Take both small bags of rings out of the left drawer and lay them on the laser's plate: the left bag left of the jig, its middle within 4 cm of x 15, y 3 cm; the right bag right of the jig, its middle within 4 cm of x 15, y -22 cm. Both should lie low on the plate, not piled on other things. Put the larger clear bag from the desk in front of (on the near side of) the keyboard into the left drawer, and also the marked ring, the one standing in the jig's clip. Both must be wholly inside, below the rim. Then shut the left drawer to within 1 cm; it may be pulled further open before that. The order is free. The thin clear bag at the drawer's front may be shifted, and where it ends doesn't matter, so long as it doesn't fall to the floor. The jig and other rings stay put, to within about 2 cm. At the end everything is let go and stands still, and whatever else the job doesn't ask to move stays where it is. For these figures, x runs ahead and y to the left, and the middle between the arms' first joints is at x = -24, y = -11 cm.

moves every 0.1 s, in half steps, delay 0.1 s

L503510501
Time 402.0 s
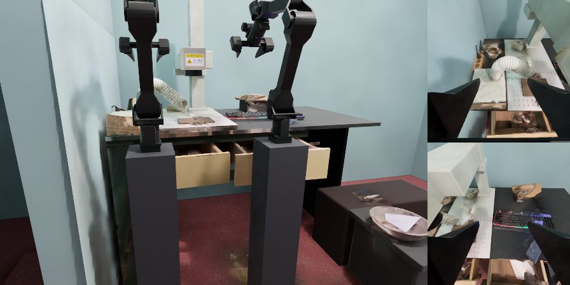C516 R537485556481562576597502523087 L430490529483567572597500523087

L511536504494500496500
L522572504487502491500
L534604501478502488500
L543634492474502488500
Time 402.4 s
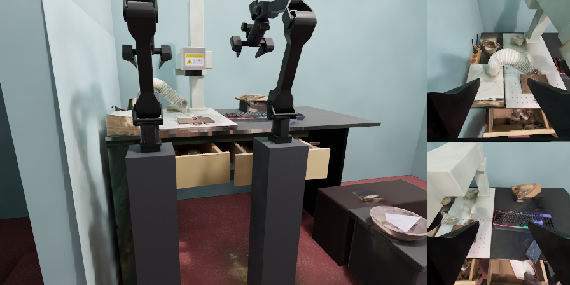C516 R537485556481562576597502523087 L434502529487573567598497522086

L552652478471502488500
L553664459469502487500
L555666441466502490500
L551662423465502493500
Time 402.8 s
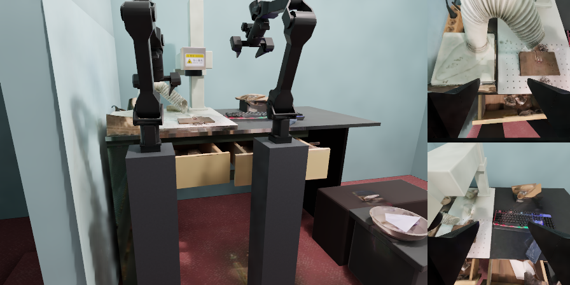C516 R537485556481562576597502523087 L446537519495588547598494521086

L544650410466500495500
L535632401469500496500
L526610401472500498500
L517586410476500501500
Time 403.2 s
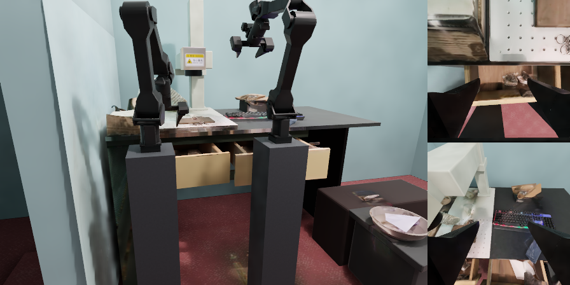C516 R537485556481562576597502523087 L453562500497596527597497522086

L510562430483500502500
L506534459489500501500
L501512484
hold
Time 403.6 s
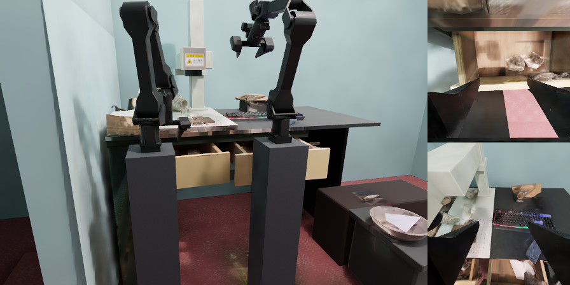C516 R537485556481562576597502523087 L454568492496598520598499522086

hold
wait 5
L501512502
L500524504
L499532503
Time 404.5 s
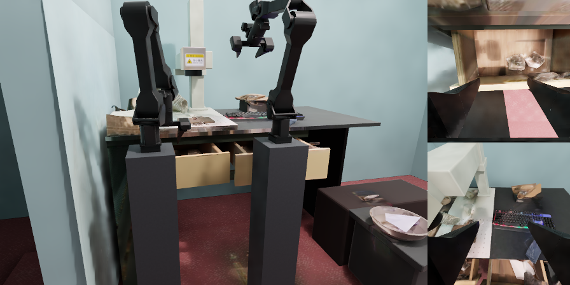C516 R537485556481562576597502523087 L454570492496598521597499522086

L499530503497500499500
L499524503
L500526500
L501528502497500499500
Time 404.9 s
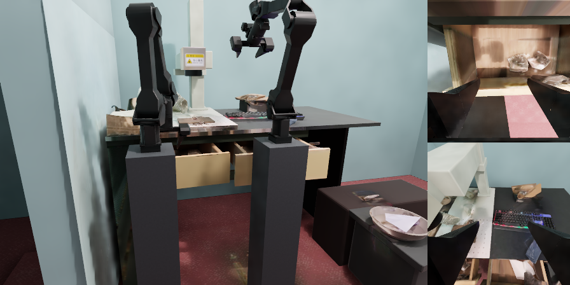C516 R537485556481562576597502523087 L454575493496598520597499523086

L502530504
L500530504
L499524503497500499500
L503522496
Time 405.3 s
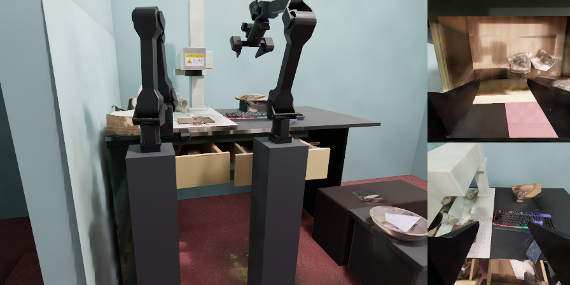C516 R537485556481562576597502523087 L454581493497598518597499523086

L503526492
L503520492
L504508482496500500500
L507502474493500499500
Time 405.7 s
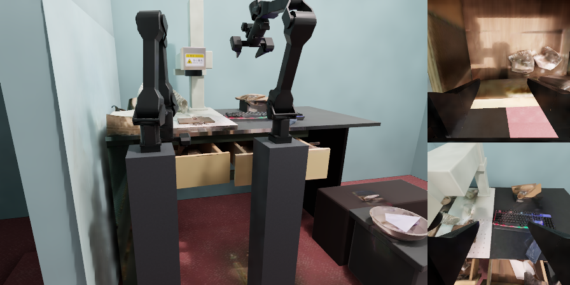C516 R537485556481562576597502523087 L454584492497598517597499522086

L506500468490500498500
L505500466490500498500
L508500467489500496500
L508504462487500497500
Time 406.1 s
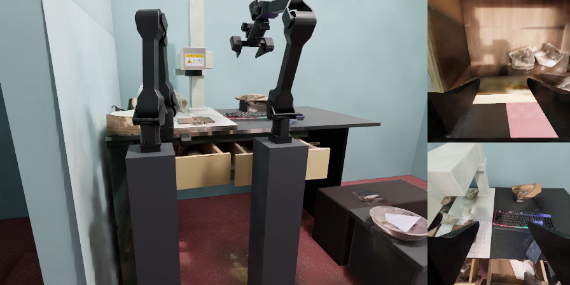C516 R537485556481562576597502523087 L456584486498599511597499523086

L506502477492500497500
L506500477493500499500
L506500472492502497500
L506502463487502497500
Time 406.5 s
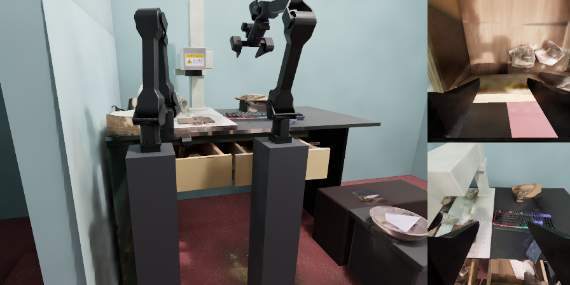C516 R537485556481562576597502523087 L457584482499600507597499524086

L507502465487500497500
L507500470490500498500
L506502472493500499500
L504502473492502497500
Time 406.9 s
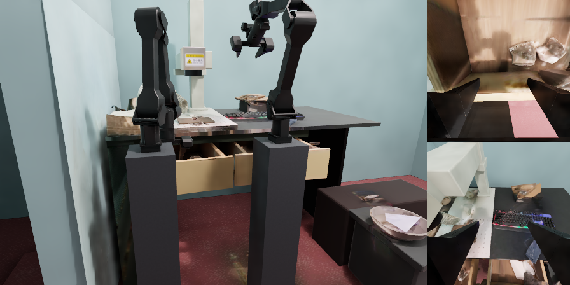C516 R537485556481562576597502523087 L458584476501600501597499524086

L502502481493502499500
L504500485
L504500485
L503500483
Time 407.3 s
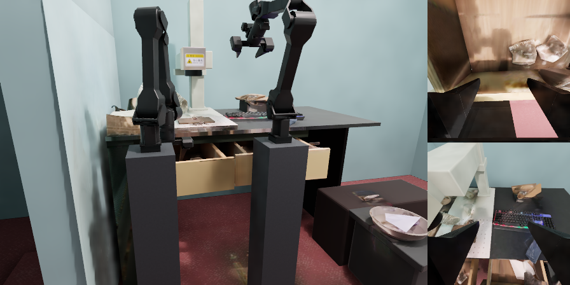C516 R537485556481562576597502523087 L458584474501600499597500523086

L501500488
L500502491
L499486516
L498468539
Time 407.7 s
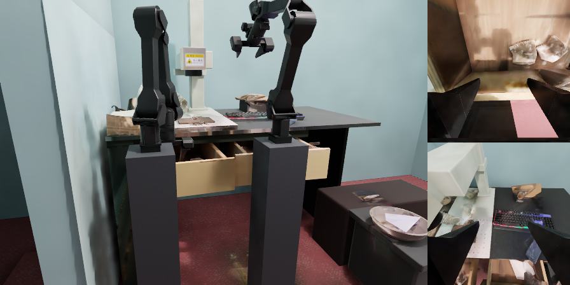C516 R537485556481562576597502523087 L458582475501600497597500523086

L500476531
L501492511
hold
hold
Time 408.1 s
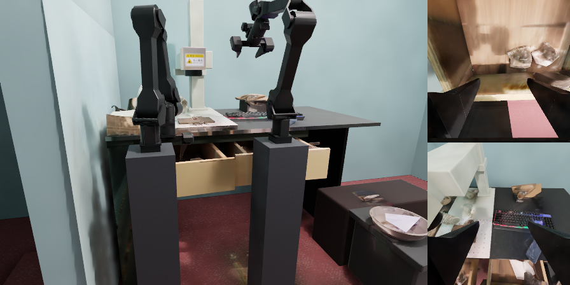C516 R537485556481562576597502523087 L458580477501600497597500522086

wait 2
L502502504500496500500
L508510516500486500500
L518520531502476499500
L527530545502466499500
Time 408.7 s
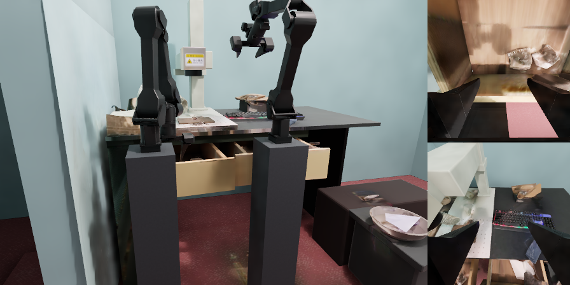C516 R537485556481562576597502523087 L460583481501600497594500534086

L532540545500460500500
L535546543500460500500
L533548535500462500500
L527542527500470500500
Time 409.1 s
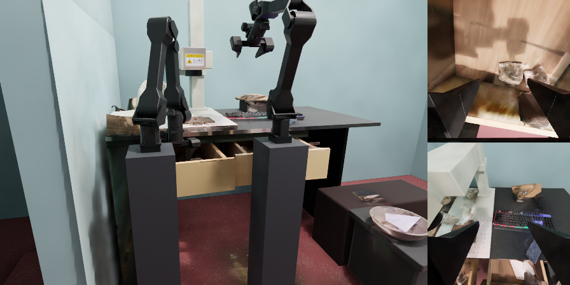C516 R537485556481562576597502523087 L466591487501600497583501555086

L518528518502482499500
L508512507500492500500
L503502501
hold
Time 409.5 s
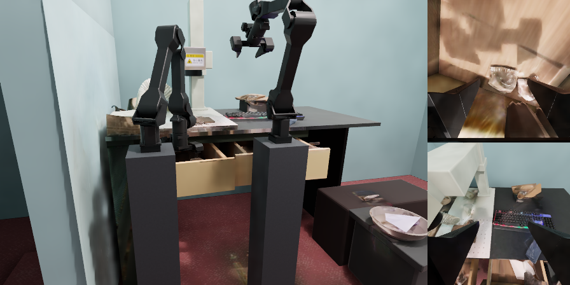C516 R537485556481562576597502523087 L468595489501600497579501562086

hold
hold
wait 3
L502510508
L505520513
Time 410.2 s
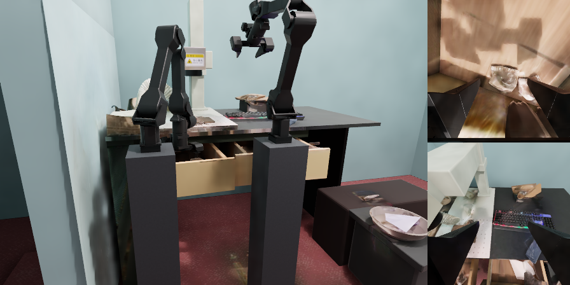C516 R537485556481562576597502523087 L468595489500600497579502562086

L506522517
L505522509
L502522504
L500522500
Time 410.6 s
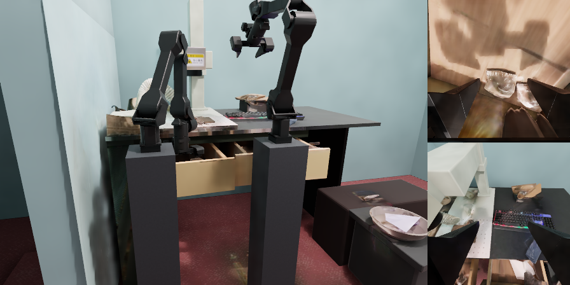C516 R537485556481562576597502523087 L469600491500600497579501562086

L499522503
L499522503
L501522502
L500514500500500500494
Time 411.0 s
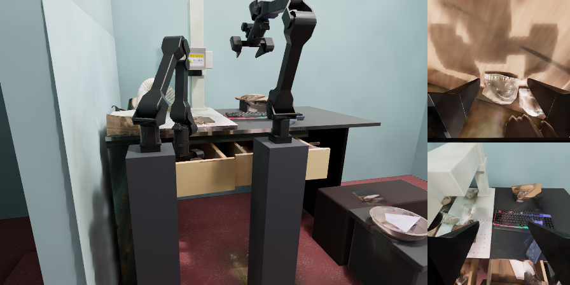C516 R537485556481562576597502523087 L469604491500600497579501562085

L500504500502500499494
L501500502502500499489
L500500500500500500489
L500500500500500500494
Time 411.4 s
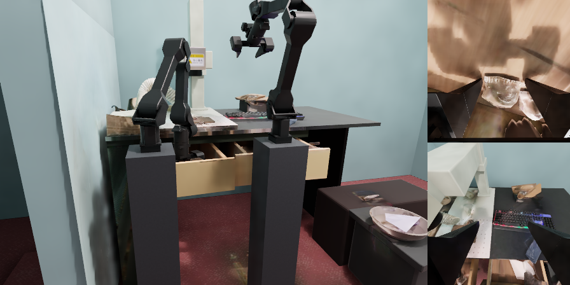C516 R537485556481562576597502523087 L469605491501600498579501562066

L499500498500500500489
L500500500500500500489
L500500500500500500489
L501500502500500500489
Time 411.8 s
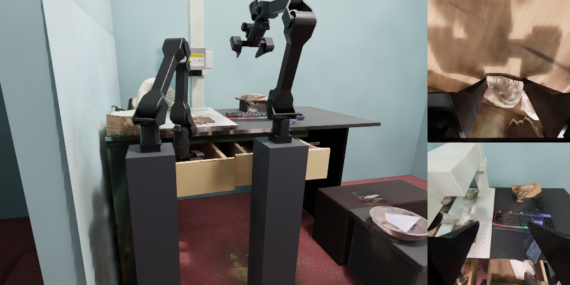C516 R537485556481562576597502523087 L469605491501600498579501562062

L500500500500500500494
L500500500500500500489
L499500503500500500494
L499500498500500500494
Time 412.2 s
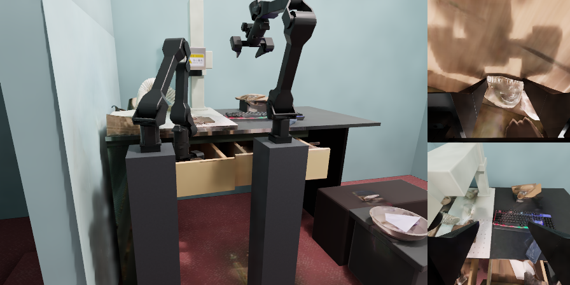C516 R537485556481562576597502523087 L469605491501600498579501562060

L500454500500500500494
L500408496500500500505
L491400491504506503500
L484412490509512504500
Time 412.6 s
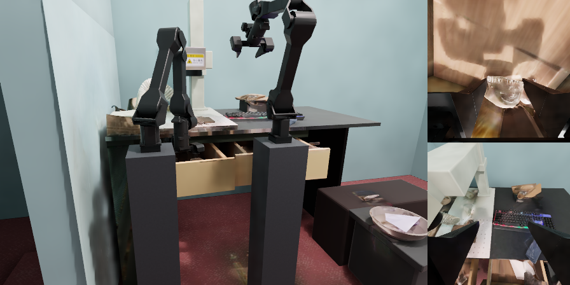C516 R537485556481562576597502523087 L468589491500600500580500560061

L482418496513516504500
L480418492512516505500
L480420492512516505500
L481420494512516505500
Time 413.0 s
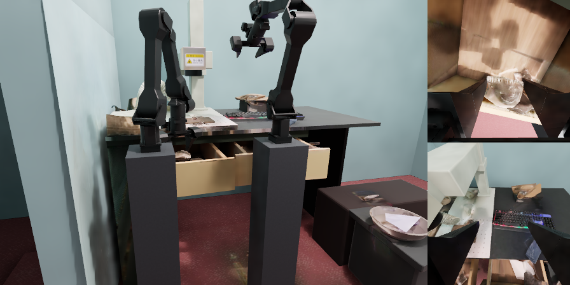C516 R537485556481562576597502523087 L465575490498600507586498552061

L476420514513520504500
L472422532516524505500
L471422544519526506500
L470422542520524508500
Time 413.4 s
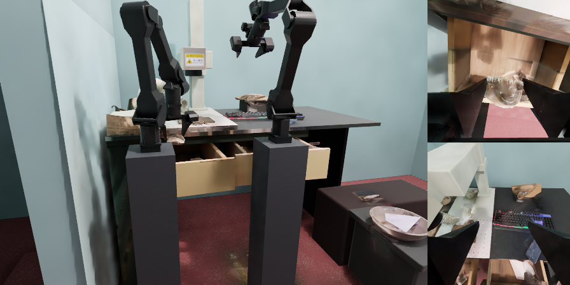C516 R537485556481562576597502523087 L460558496497598520594495535061

L471422544519524506500
L469422545517524507500
L482452527511514504500
L496484509505504502500
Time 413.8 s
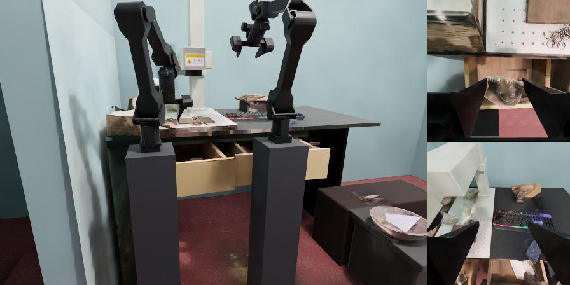C516 R537485556481562576597502523087 L455546503497595530597496522061

L502500499
hold
hold
hold
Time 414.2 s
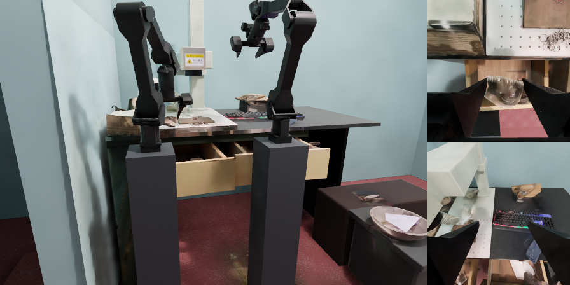C516 R537485556481562576597502523087 L456546503497595530597495523061

hold
L496500511499510503500
L496500522500518504500
L493500530500522504500
L494500528500518504500
L496500527500520504500
